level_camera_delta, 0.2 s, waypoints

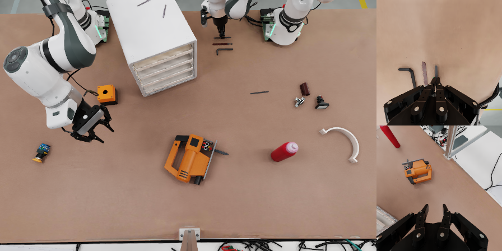R -298 753 236, 30 93 -23, -60 0 -80, 45. L 178 988 870, 21 98 3, -3 -2 100, 6. Camera 1010, -1 94 34, 100 1 0

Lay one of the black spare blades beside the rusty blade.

R500500500500500500499 L499504497497499501494
